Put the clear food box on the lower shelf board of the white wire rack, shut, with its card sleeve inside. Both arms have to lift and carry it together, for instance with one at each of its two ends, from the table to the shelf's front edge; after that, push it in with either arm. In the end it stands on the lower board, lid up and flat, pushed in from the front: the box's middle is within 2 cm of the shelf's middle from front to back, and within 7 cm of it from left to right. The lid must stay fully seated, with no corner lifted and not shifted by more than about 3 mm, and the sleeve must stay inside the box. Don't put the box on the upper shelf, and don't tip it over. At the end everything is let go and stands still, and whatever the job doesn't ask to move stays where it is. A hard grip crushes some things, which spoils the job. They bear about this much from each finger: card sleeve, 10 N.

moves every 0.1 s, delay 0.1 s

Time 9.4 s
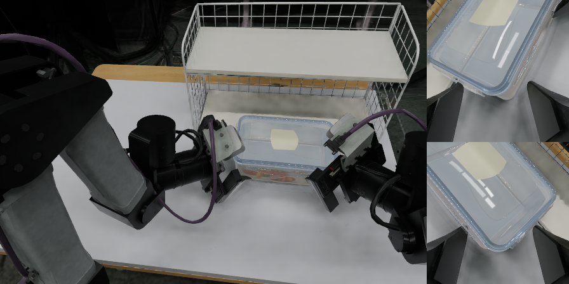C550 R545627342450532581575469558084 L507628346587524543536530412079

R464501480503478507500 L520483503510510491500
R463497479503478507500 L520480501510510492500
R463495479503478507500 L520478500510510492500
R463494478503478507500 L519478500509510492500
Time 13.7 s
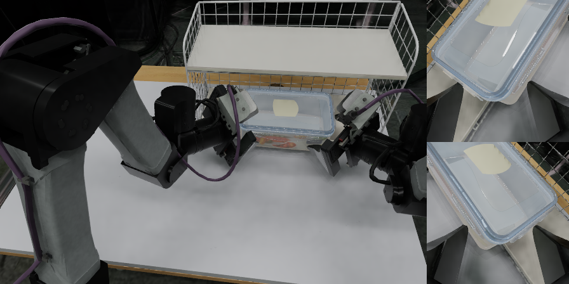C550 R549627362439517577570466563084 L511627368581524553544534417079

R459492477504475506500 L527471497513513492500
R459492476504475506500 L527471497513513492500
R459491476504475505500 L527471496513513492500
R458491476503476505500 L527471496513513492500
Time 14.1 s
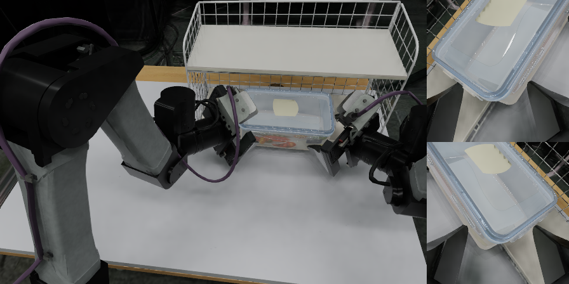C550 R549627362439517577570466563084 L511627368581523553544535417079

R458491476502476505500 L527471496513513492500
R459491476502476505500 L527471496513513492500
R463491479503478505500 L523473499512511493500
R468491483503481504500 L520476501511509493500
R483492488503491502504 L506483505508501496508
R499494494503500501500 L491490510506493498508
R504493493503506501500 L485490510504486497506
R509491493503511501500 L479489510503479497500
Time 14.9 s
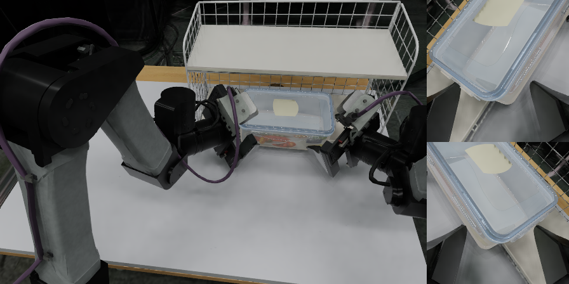C550 R549627361439517578571467563087 L511629367581525554545533417086

R511488488502517505500 L478486506500470494500
R512481486503520507500 L481480501498463491500
R515479479501525510500 L483476496497458488500
R520478475500528511500 L481476495497454486500
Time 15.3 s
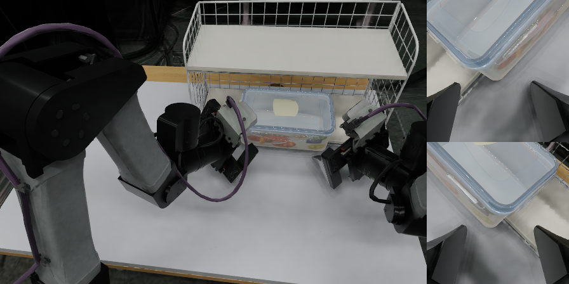C550 R554631355457523587584476548087 L508632360566532568563526426086

R524479475498529512500 L484477496500452483500
R528481476496529512500 L487478497502451481500
R532481483496529512500 L499479497506453480500
R535486485494529513500 L507478498508455479500
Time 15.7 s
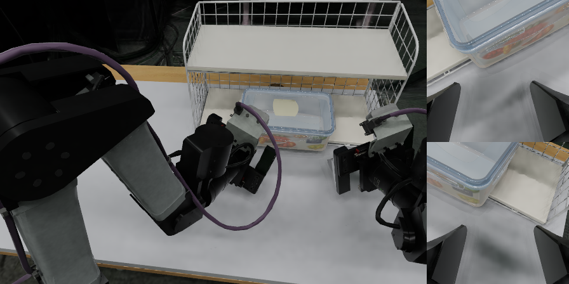C550 R563626348482525595597487522087 L510630352543531585585516451086

R536490491495528512500 L524480503511461480500
R534491496496525511500 L536483506511465481500
R526488503499520509500 L536487510509474485500
R522481511503516507500 L533488512507482488500
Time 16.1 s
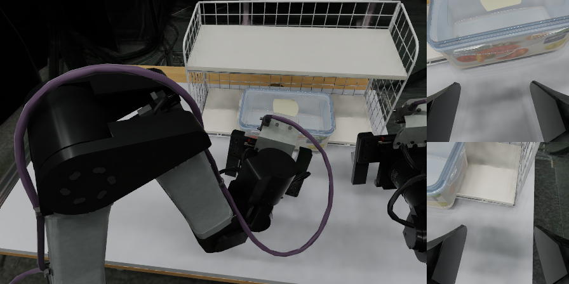C550 R574625346506532595600496495087 L525628349526522594596507472086

R515479513505510504500 L518490520506488491500
R510479512506506503500 L510493526504492494500
R504481509507502501500 L504495531504494495500
R500482507507500501500 L503493537504494496500
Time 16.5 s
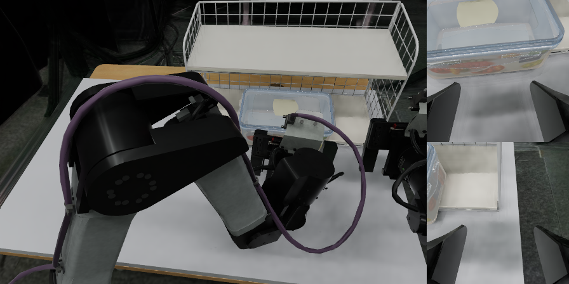C550 R578623348515533593599499485087 L531627353522519596597504476086

R498483506508499500500 L504493540504495496500
R498482507508498500500 L505493540504496496500
R498482507508498500500 L506493538504497496500
R498482507508498500500 L506492537504497496500
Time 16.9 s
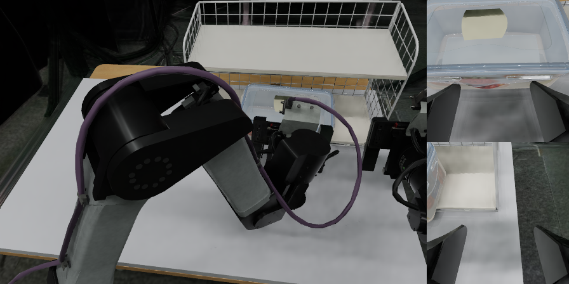C550 R578623348515533593599500484087 L531628361520520596598504479086

R497482507508498500500 L505490533504496496500
R497482507508498499500 L503490529505495496500
R498484506507498499500 L501490523505495496500
R498489504505498499500 L499490518506494495500
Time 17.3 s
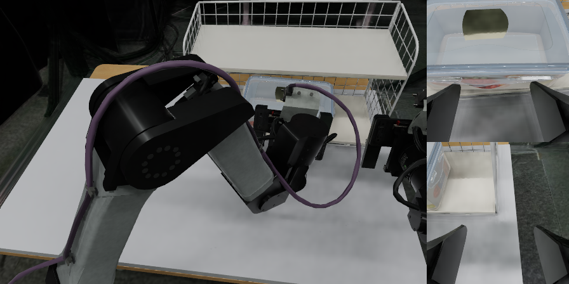C550 R579620349516529595599500484087 L533628368520520596598503479086

R497495502 L496490508505494495500
R497498501 L495490501505494495500
R497501500 L492490490504494495500
R498502499 L487491481503494495500
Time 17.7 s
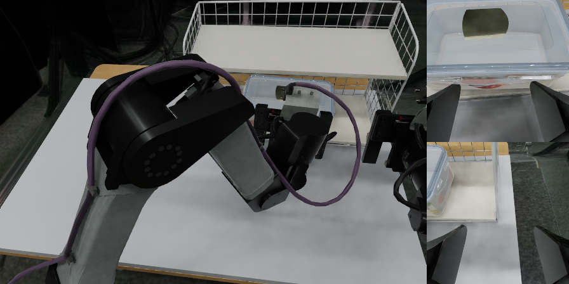C550 R579619350515526595599500485087 L532629368519521596598504479086

R498502499 L477484473503495494500
R499502499 L470472472503496492500
R499502499 L459465483503496491500
R500502499 L454465493503496492500
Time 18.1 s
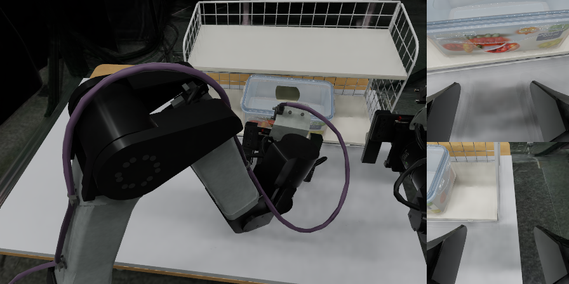C550 R578619350514526596599500485087 L522629356521526594597507476086

R500502499 L452471503502497493500
R500502499 L450477509501498495500
R500502499 L449479515500499495500
R500502499 L451479517500500496500
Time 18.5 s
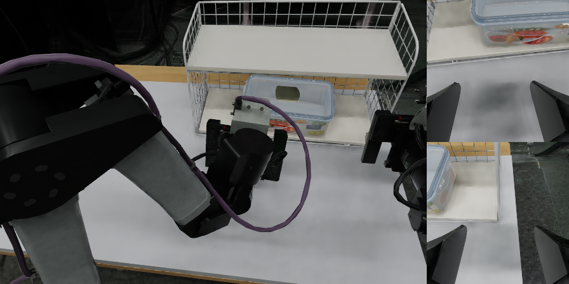C550 R578619350514526596599500485087 L505625355521529594597504477086

R500502499 L454480520502500496500
R500502499 L457481522503500497500
R500502499 L463483521503500498500
R500502499 L468482520504499498500
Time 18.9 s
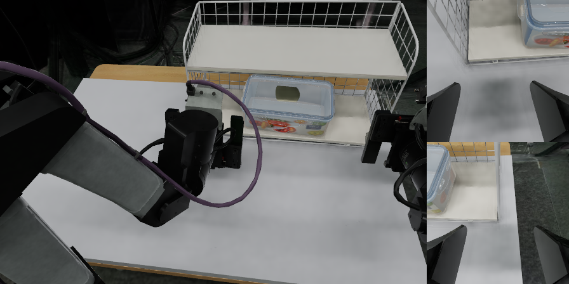C550 R578619350514526596599500485087 L489623360519532593598501480086

R500502499 L476480518506498498500
L479482516507496498500
L487483513507497498500
L492482511507497498500
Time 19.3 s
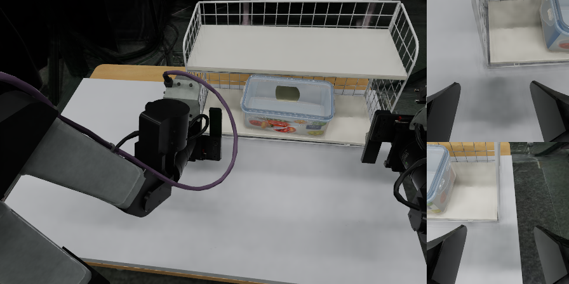C550 R578619350514526596599500485087 L482623363518534592598500481086

L496481510508497498500
L496480510508497498500
L495480510509497498500
L496480510509497498500
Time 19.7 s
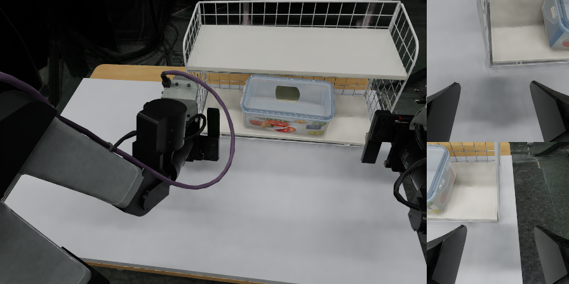C550 R578619350514526596599500485087 L482623363518534592598501481086

L496481510508497498500
L498482509508497497500
L499483508507497497500
L499486507506498497500
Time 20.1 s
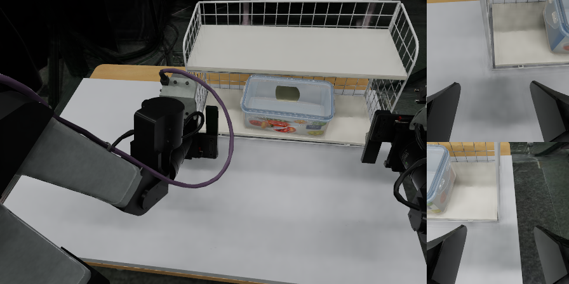C550 R578619350514526596599500485087 L481621364517531593598501481086

L499490505504498498500
L499494503503499499500
L500497502
hold
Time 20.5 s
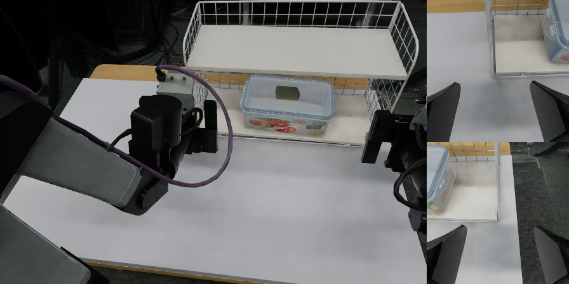C550 R578619350514526596599500485087 L481618366517527595598500483086

hold
L500502500
L500502499
L500502499
L500502499
L500502499
L500502500
L500502500
L500502499
L500502499
L500502500
R500500508499501500483 L500502508499501500484
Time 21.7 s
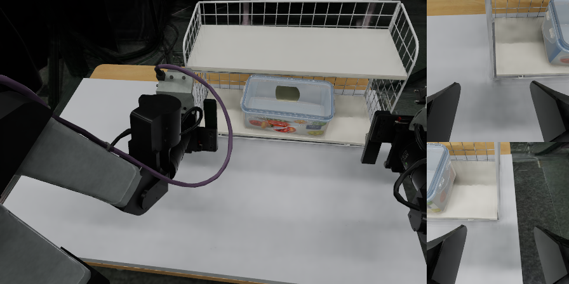C550 R578619350514526596599500485087 L481618366517526595599500483086

R501500516499502500483 L499503516498502501483
R502499525499501500470 L502502524498501500469
R503496533501501500480 L507500529499502500479
R505494531501502499468 L510501525499503500469
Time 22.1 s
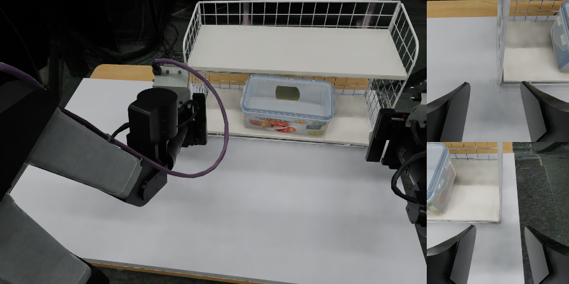C550 R578620353513528595599500486057 L479617371514526595599500486057

R505495527502502499480 L509504521498503500480
R504495520502502499471 L507504515498503500471
R504496515501502499482 L507504511498502500482
R504494512502502499476 L506504506498502501476
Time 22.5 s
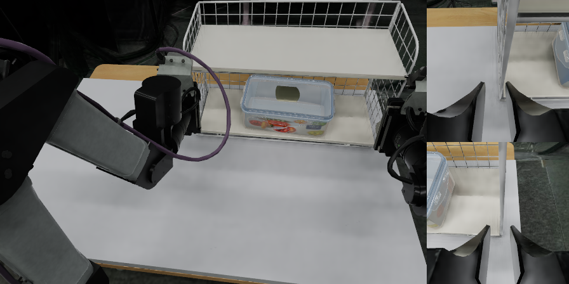C550 R579620359512529595599500487014 L481617377515526595599499484015

R503494511502502499486 L504505505498501501485
R503496509502502499495 L501505504498500501494
R503497508 L500505504
R503496508 L500505504
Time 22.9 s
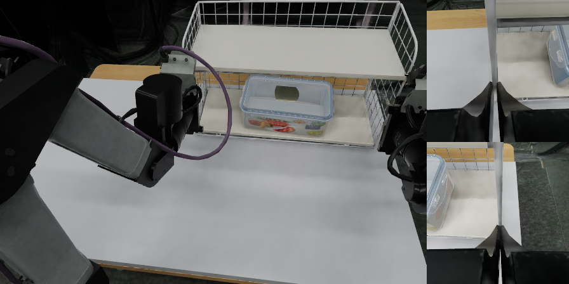C550 R579620360512529595599500487000 L482617377517526595598500482004

R503495508502502499500 L500505504
R503493508502502499500 L500505503
R502493506502502499500 L500505502
R502494505 L500505500
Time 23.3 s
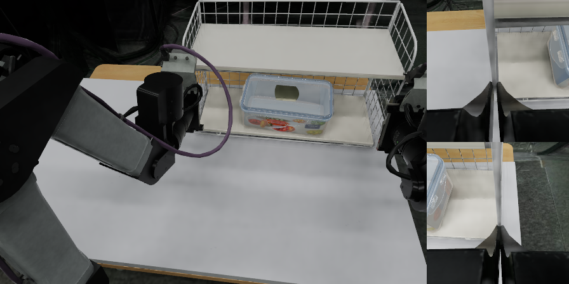C550 R579620361513529595599500486000 L482617378517526595598501483004

R502495503 L500505499
R501496503 L500505498
R501496502 L500505498
R501497502 L500505498
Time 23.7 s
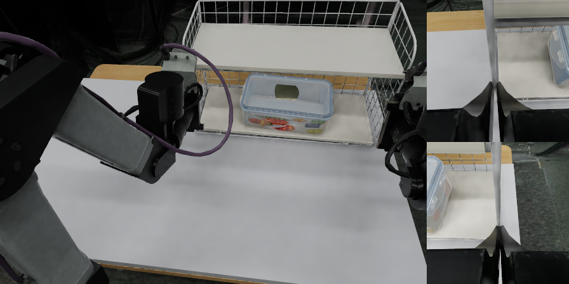C550 R579620361514528595599499485000 L482617378516526595599501483004

R500497502 L500504498
R500498501 L500504498
L500504498
L500504498
L500504498
L499504498
L499504498
L499504498
L499504498
L499504498
L499504498
L499504498
L499504498
R499499500501500500528 L499504498499499500525
R499498501501500500528 L498504498499499500525
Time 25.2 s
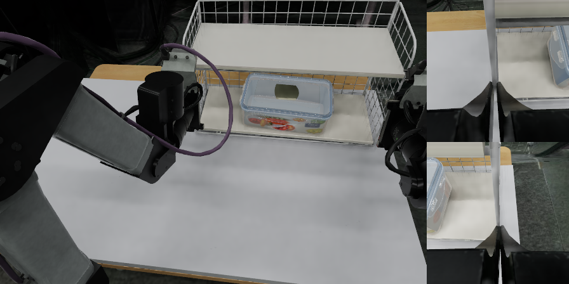C550 R580619362515528595599499485007 L482618378516527595599499484009

R498499500501499501522 L499502498500500501520
R498505497 L501491501504501501500
R498509497497499501500 L503486506506502501500
R499510499496499501500 L504486509506502501500
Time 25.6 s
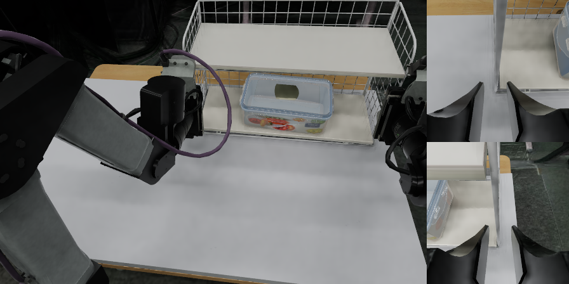C550 R580617363515524596599500485028 L481622377515533593599499485028

R499510502496499501500 L504486512506502501500
R499509505497499501500 L504486515506501501500
R499510503496499501500 L504484515507501501500
R498510500496499501500 L506481515507501500500
